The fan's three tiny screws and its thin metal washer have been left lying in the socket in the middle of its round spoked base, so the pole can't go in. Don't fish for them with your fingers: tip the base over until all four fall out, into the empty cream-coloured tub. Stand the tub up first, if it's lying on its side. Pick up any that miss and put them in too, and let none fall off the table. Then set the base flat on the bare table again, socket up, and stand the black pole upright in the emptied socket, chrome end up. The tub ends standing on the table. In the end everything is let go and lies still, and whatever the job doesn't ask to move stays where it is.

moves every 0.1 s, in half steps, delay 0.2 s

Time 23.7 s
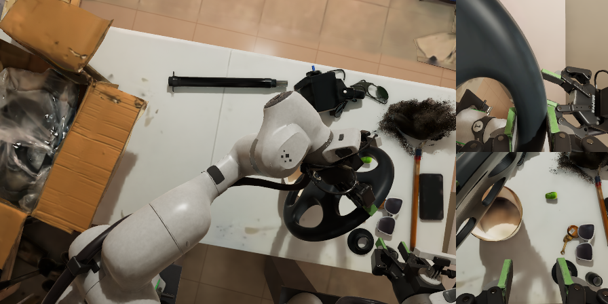C587 R601696205509586550599499483050e508666092 L586689226566531432522405478034e449652197

L535482491495500493490
L524476497497500494490
L516476502497498494490
L516478498497498494490
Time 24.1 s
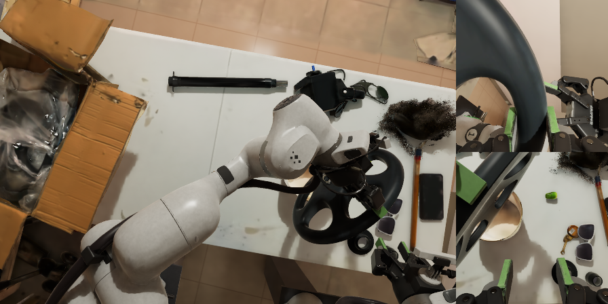C587 R601696205509586550599499483050e508666092 L592690224567528431520404480034e452655199

L518478496495500495490
L516478496495500495490
L516476498497500494490
L510476501
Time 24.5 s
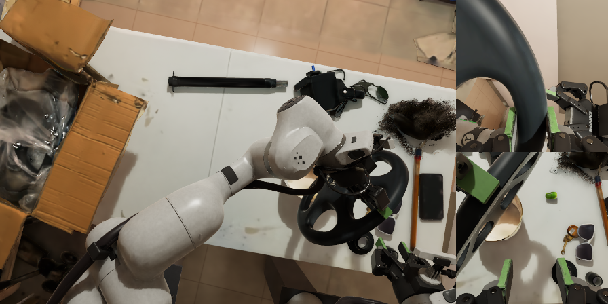C587 R601696205509586550599499483050e508666092 L595690223567526431519403482034e453656200

L506478501
L502480502
L502478502
L502478502
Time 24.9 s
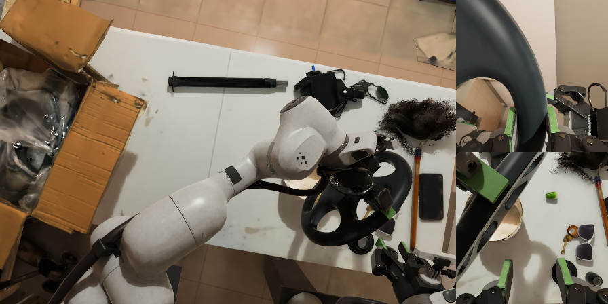C587 R601696205509586550599499483050e508666092 L596690223568525431518403482034e454657200

L502478502
L500484500
L498492498
L498494500
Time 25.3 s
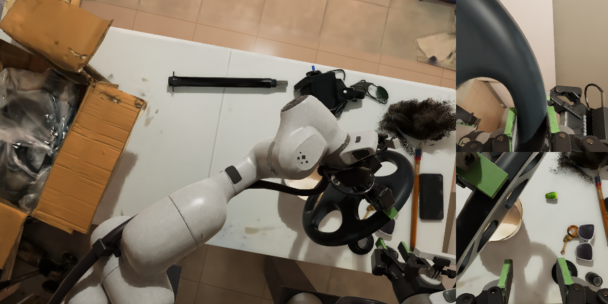C587 R601696205509586550599499483050e508666092 L596688223568525431517403482034e454657200

hold
hold
hold
hold
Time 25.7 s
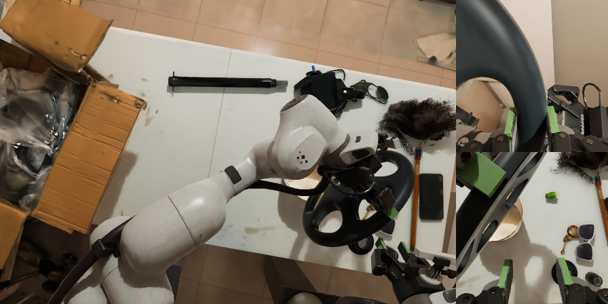C587 R601696205509586550599499483050e508666092 L596687223568524431517403483034e453657201

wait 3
L486494516491500491490
L470486530482500484490
L456484544475500477490
L454482547474500475490
L463480539474500473490
L464486535476500475490
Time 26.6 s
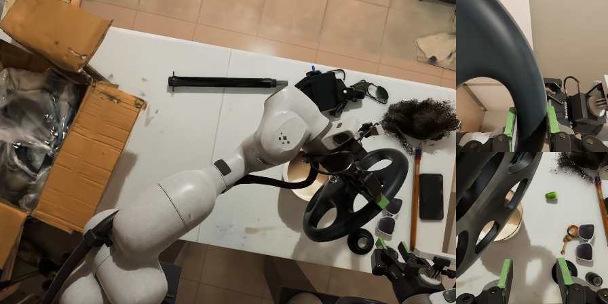C587 R601696205509586550599499483050e508666092 L588683231571503429502400498034e449660206

L468496533477500477490
L468500531479502479490
L470506528479502481490
L473506528481502482490
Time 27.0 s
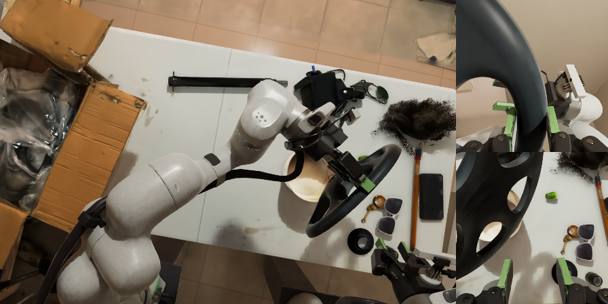C587 R601696205509586550599499483050e508666092 L580682239569479431485402515034e444667212

L482502517488500487490
L487504512491500491490
L491504509491502491490
L489510510491502491490
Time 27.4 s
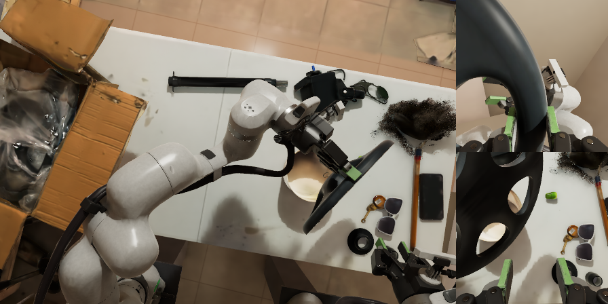C587 R601696205509586550599499483050e508666092 L576684244567466434476406524034e442673217

L491512509491502493490
L493504507493500493490
L492500503493502493490
L493506505493502493490
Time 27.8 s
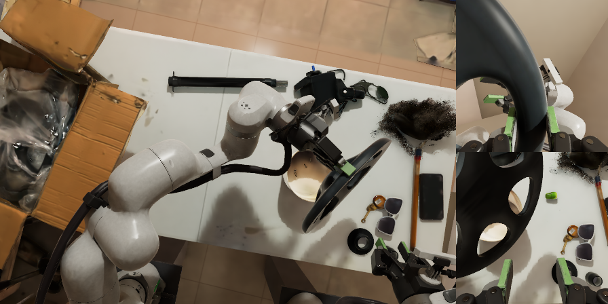C587 R601696205509586550599499483050e508666092 L574686246565460435472408528034e441677218

L491506505493502495490
L497502504
hold
L501496496
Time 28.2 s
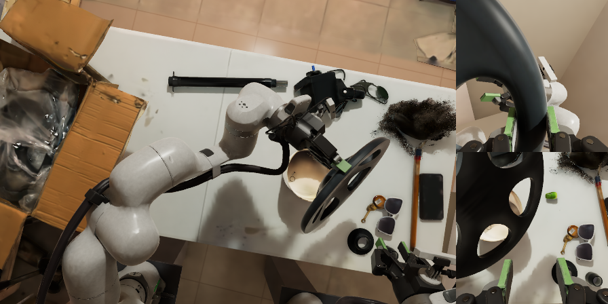C587 R601696205509586550599499483050e508666092 L572687248564457436470410531034e441678219

L501498496
hold
hold
hold
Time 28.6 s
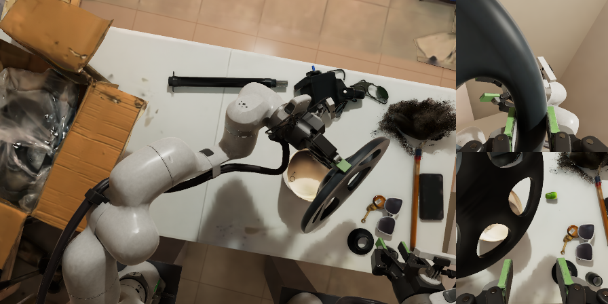C587 R601696205509586550599499483050e508666092 L572687247563457436470410531034e441678219

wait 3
L474488501505500505490
L446478503509500509490
L424470502514500514490
L449484499509500509490
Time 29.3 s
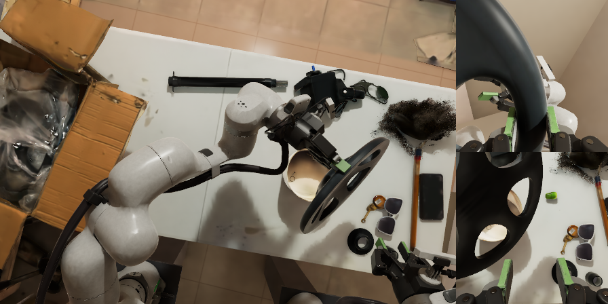C587 R601696205509586550599499483050e508666092 L566683248565462434473408527034e438674218

L459496497507500509490
L454498500509500509490
L426490504514500512490
L444490506509500509490
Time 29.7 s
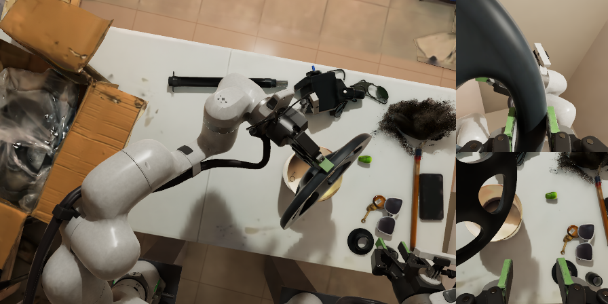C587 R601696205509586550599499483050e508666092 L555681248567471432479404521034e431665214

L456502500507500509490
L452508500510500511490
L424502508514500514490
L441496508509500509490
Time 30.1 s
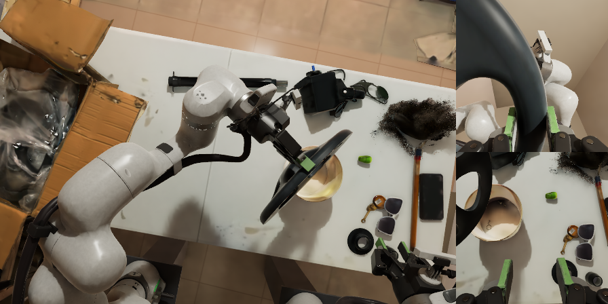C587 R601696205509586550599499483050e508666092 L543680249569480430486402514034e425658209

L454508504507500509490
L454514502510500511490
L424512508514498514490
L441504508509498509490
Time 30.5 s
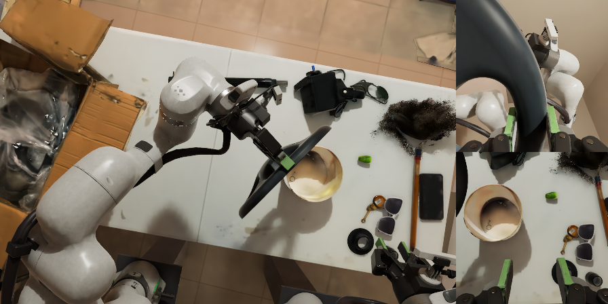C587 R601696205509586550599499483050e508666092 L534681250569488429492401508034e422654206

L454514504509500509490
L454522504511502509490
L427522512514500514490
L441510510507498509490
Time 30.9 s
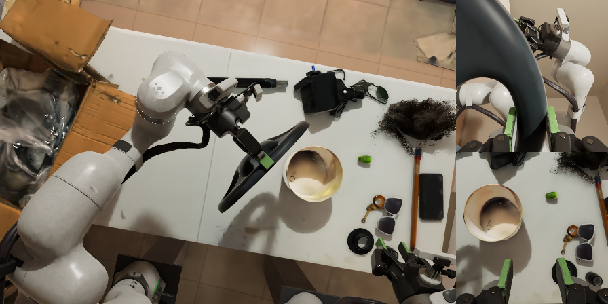C587 R601696205509586550599499483050e508666092 L523683251570498429499400501034e419650202

L454518506507500509490
L454530504512500511490
L431536511514500514490
L445518509509498509490
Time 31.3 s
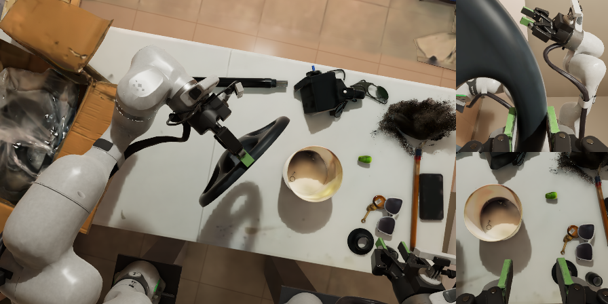C587 R601696205509586550599499483050e508666092 L510688253570510429507400493034e416647199

L458524502507500509490
L458540504512500511490
L437550511514500514490
L451530509509498509490
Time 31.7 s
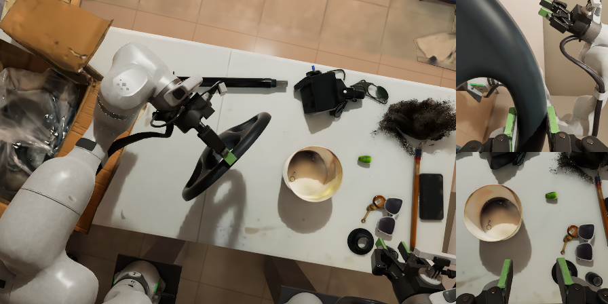C587 R601696205509586550599499483050e508666092 L500695254569519430513402486034e415646197

L464534503510500511490
L466548501512500513490
L452564506514500514490
L462542505509500509490
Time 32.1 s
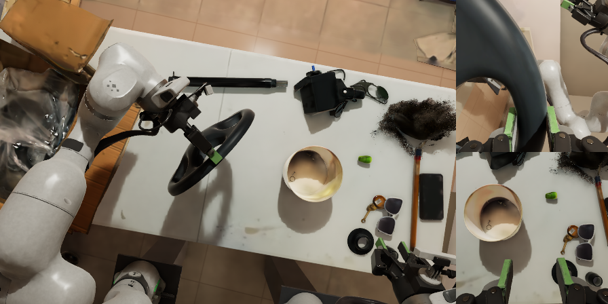C587 R601696205509586550599499483050e508666092 L492703255567529432520404479034e414645195

L478542499510500511490
L483556496514500512490
L475578495516498516490
L480548499510498511490
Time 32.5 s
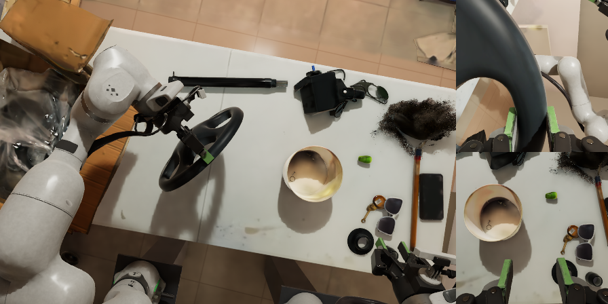C587 R601696205509586550599499483050e508666092 L488714254565539434527408472034e414644194

L495542491514500512490
L508550483519502518490
L511566478521500521490
L516554470519500518490
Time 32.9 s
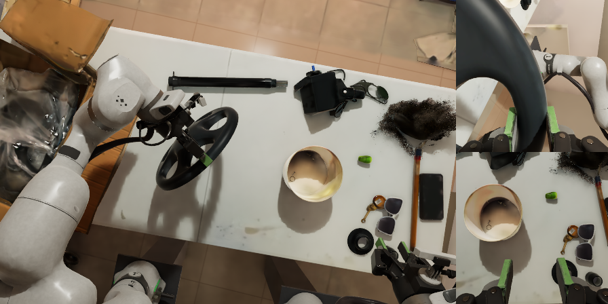C587 R601696205509586550599499483050e508666092 L489725252560551439536414464034e417641190

L522546469521500517490
L527550464521500521490
L513534478514500514490
L510534483514500512490
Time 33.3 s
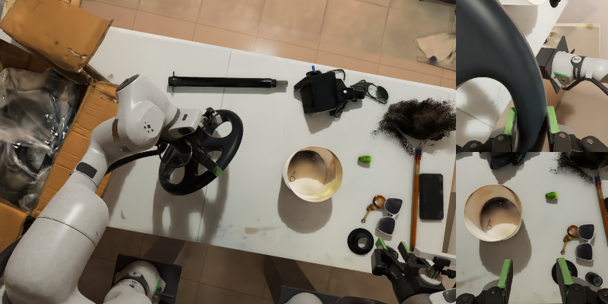C587 R601696205509586550599499483050e508666092 L497734244554564445545423454034e423636182

L511542480516500516490
L526560466523500521490
L511540478514500514490
L504536487512500513490
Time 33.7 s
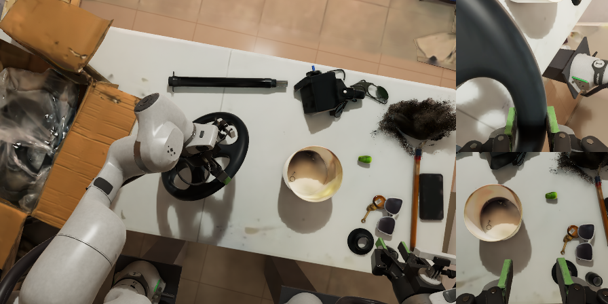C587 R601696205509586550599499483050e508666092 L502743238546575452552434447034e427634176

L508546487516500516490
L521566473523500521490
L510540483516500512490
L503536492514500512490
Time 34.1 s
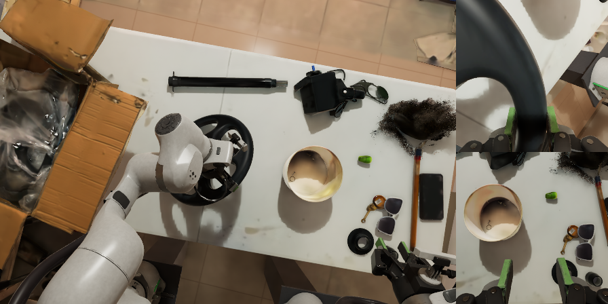C587 R601696205509586550599499483050e508666092 L507751233539583460558444441034e430633173

L505548495516500516490
L514570484521502521490
L509544491514502512490
L502540498513500510490
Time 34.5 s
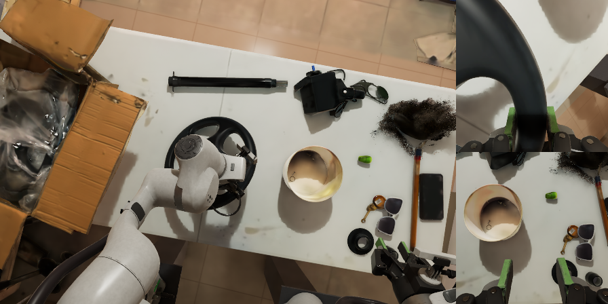C587 R601696205509586550599499483050e508666092 L510761229531590468563456437034e433633171

L504554497518502516490
L511574490523502521490
L506544499516502512490
L499540506513502510490
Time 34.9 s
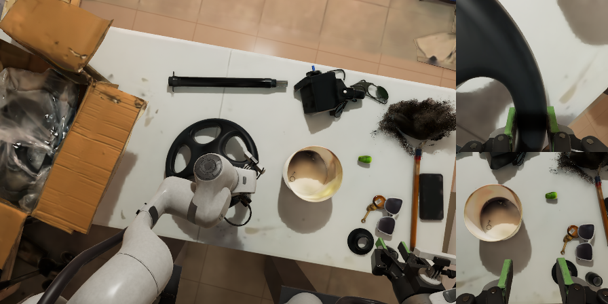C587 R601696205509586550599499483050e508666092 L513772225521595477567469433034e436634174

L497554504518502516490
L506572499523502519490
L504546501516502512490
L499532510511502509490
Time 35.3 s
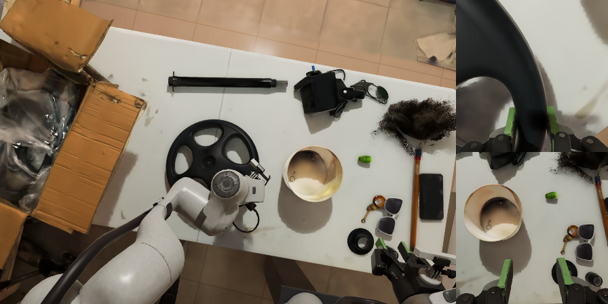C587 R601696205509586550599499483050e508666092 L514783224512598487570482431034e440638180

L496530513511502509490
L497536508513504508490
L499528508511504507490
L499520508509504505490
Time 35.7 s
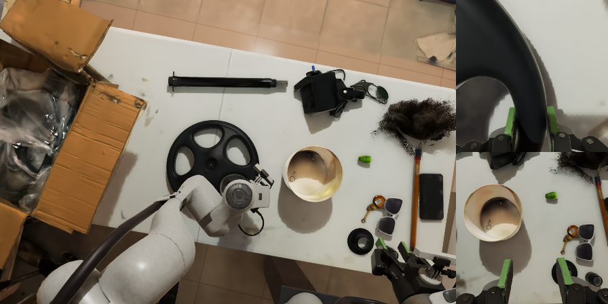C587 R601696205509586550599499483050e508666092 L515790223506600493571491430034e444641184

L499516510509504505490
L499514510508504503490
L499512510508504503490
L499512510506504503490
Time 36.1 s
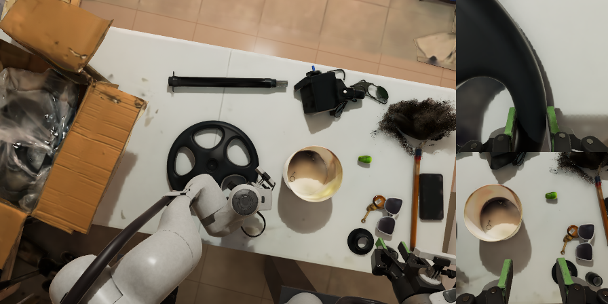C587 R601696205509586550599499483050e508666092 L515794223502600497571496430034e448643185

L499512510506504503490
L497506508504504501490
L497502508
L497502508504504499532
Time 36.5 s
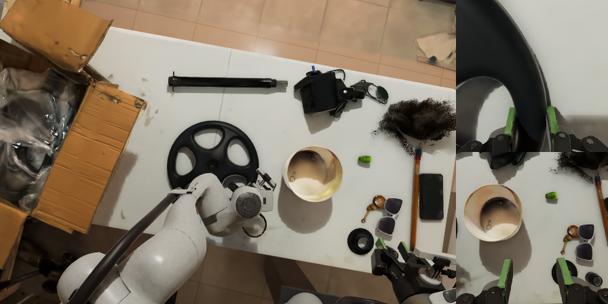C587 R601696205509586550599499483050e508666092 L515796223500600498571499430034e450644186

L497502508504504499532
L497502508504504499533
L495502507502504500524
L496502503502502500516
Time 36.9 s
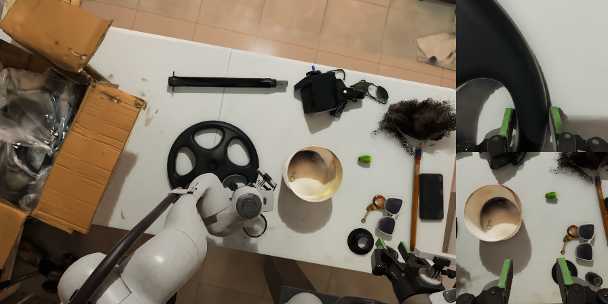C587 R601696205509586550599499483050e508666092 L515796224500600499571499429055e450644186

L498502500500502500507
hold
hold
hold
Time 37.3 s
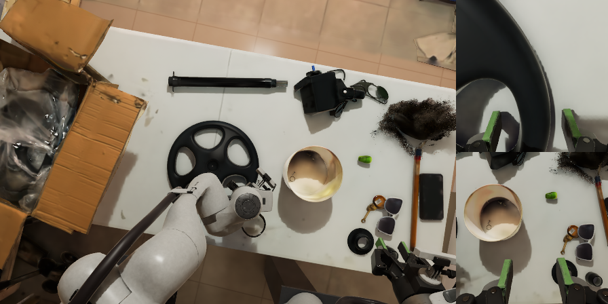C587 R601696205509586550599499483050e508666092 L515796224500600500570500429066e449643185

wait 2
L501468504
L499436508
L494406529502506502500
L490406544501512504500
L491424568501516504500
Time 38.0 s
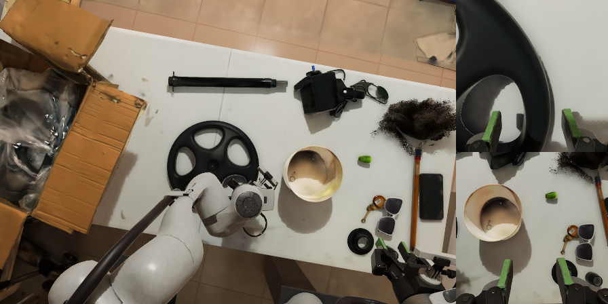C587 R601696205509586550599499483050e508666092 L514782229500600501568501426066e446640181

L491436582501522504500
L492460578501520504500
L493476568499514504500
L494484563500514502500
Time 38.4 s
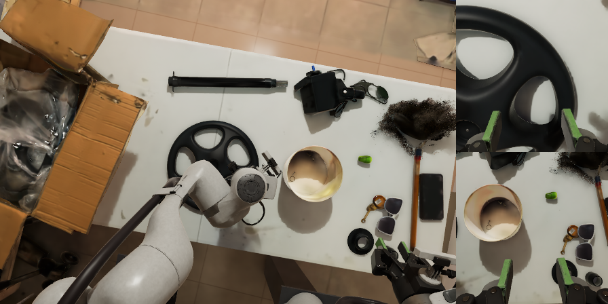C587 R601696205509586550599499483050e508666092 L512771243498600502558503418066e442637178

L495488541500510502500
L493490541500508502500
L497494553501512504500
L492492576503514504500
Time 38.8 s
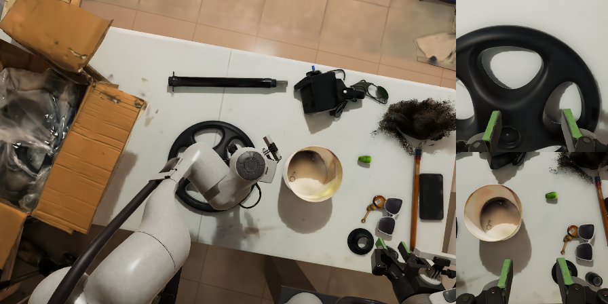C587 R601696205509586550599499483050e508666092 L512768253496600502551503414066e442640183

L494494547500510502500
L497496541500510502500
L495498553503514504500
L490498576503514504500
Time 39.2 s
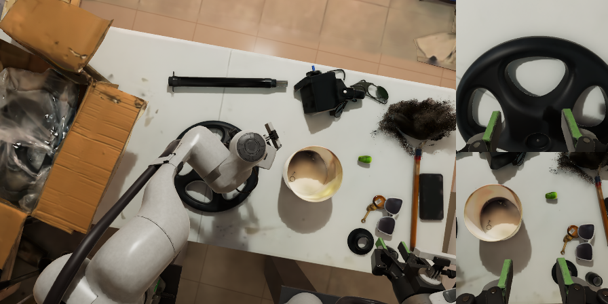C587 R601696205509586550599499483050e508666092 L510767267495600503541505409066e443644190

L494502545500508502500
L497500541500508502500
L495500555503514504500
L492504576501514504500
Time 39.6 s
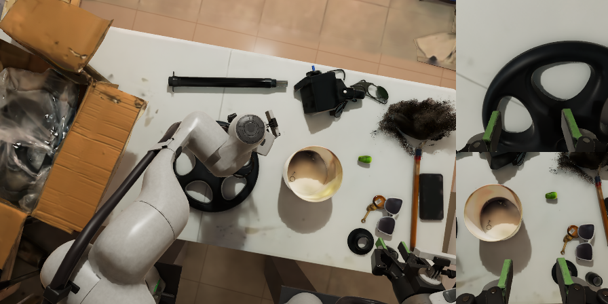C587 R601696205509586550599499483050e508666092 L509767278494600505533507406066e443648196

L494506547500508502500
L498504543500510502500
L495504553503514504500
L492510576503514504500
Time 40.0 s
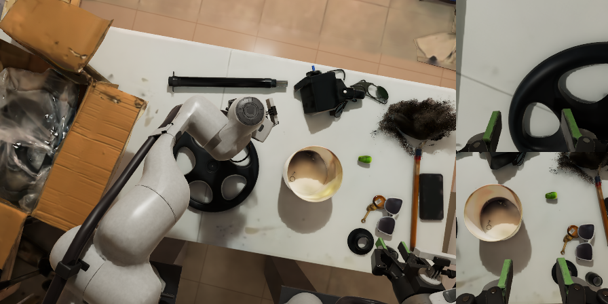C587 R601696205509586550599499483050e508666092 L507768289493600506525507403066e444654202

L496510547500508502500
L498506543500508502500
L495506553501514504500
L492516574503516504500
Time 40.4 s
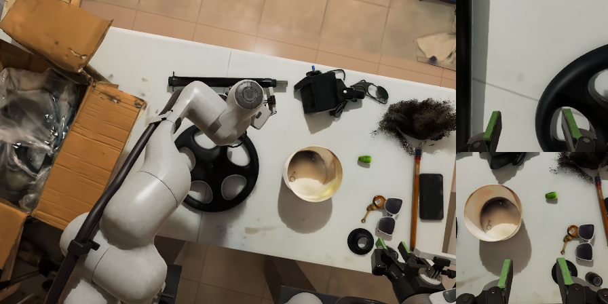C587 R601696205509586550599499483050e508666092 L506770301492599507517508402066e446661208

L496514545500508502500
L497510541500508502500
L495510553501514504500
L493522568503514504500
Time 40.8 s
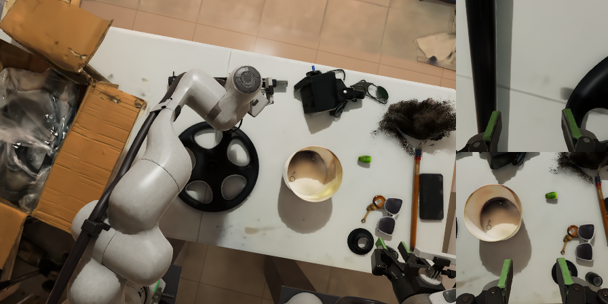C587 R601696205509586550599499483050e508666092 L505773312491599508508509401066e447670213

L498518545502508502500
L502512528502504502500
L497510525500504502500
L496520529
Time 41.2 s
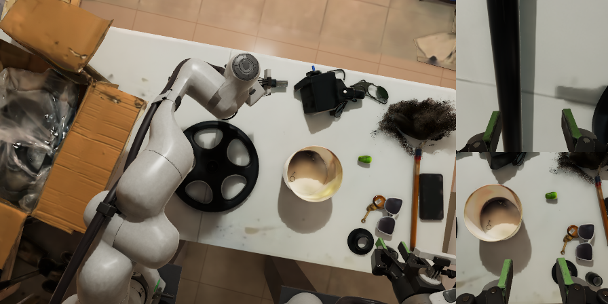C587 R601696205509586550599499483050e508666092 L504777321490599510502510401066e449679217

L497518525500502502500
L500508516
L502506512502502502500
L500506512
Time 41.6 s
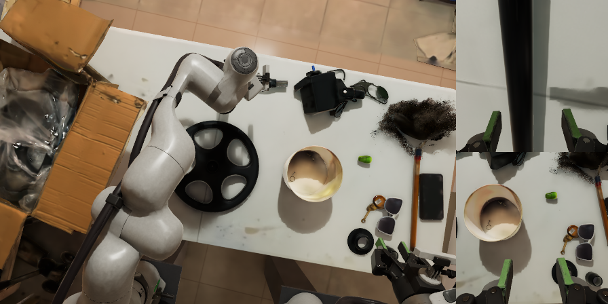C587 R601696205509586550599499483050e508666092 L503780325490599509501509400066e450684219

L498508514500502500500
L500506514500504500500
L502508512
L503502506
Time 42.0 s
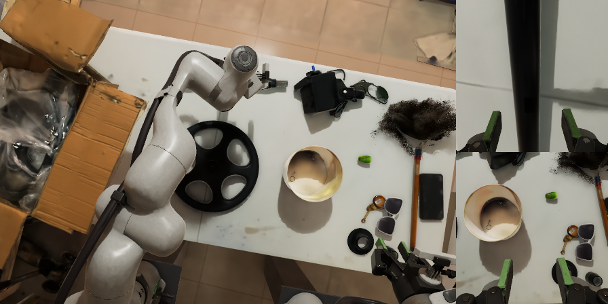C587 R601696205509586550599499483050e508666092 L502782327490599510499510400066e450687220

hold
hold
hold
hold
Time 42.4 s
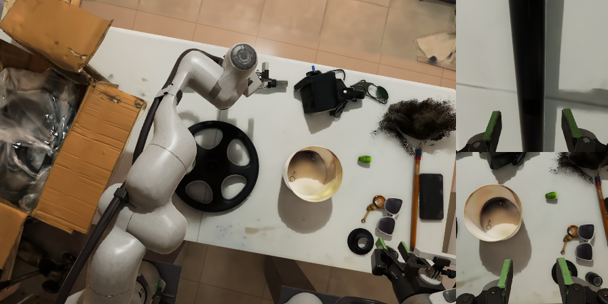C587 R601696205509586550599499483050e508666092 L502782328490599510499510400066e451689220

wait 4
L498522502
L497540504
L499546506
L501522506
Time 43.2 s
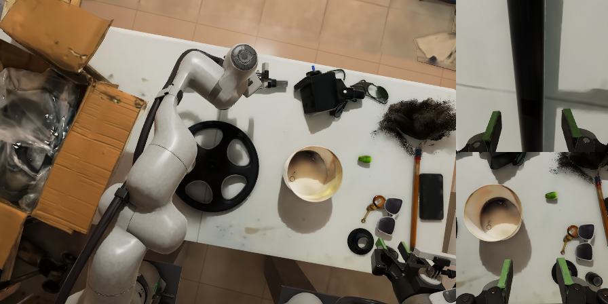C587 R601696205509586550599499483050e508666092 L502786328490599510499509400066e451691220

L499512506
L499516504
L499526504
L501518504
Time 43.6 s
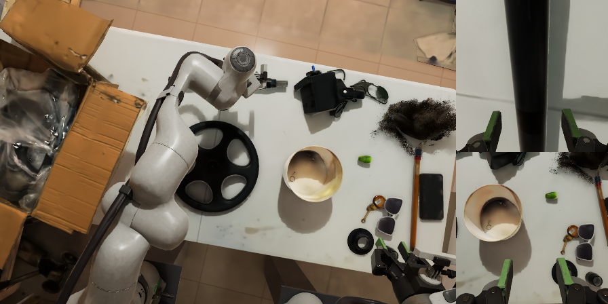C587 R601696205509586550599499483050e508666092 L501791329490599510499510400066e451694221

L499512504
L499514504
L499518504
L501514504
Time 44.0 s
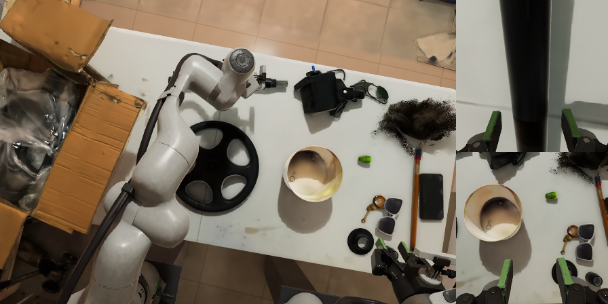C587 R601696205509586550599499483050e508666092 L501794329490599510499510400066e452697221

L501506504502500500460
L501502504502500502460
L500502502500500502460
L500502500500500500460
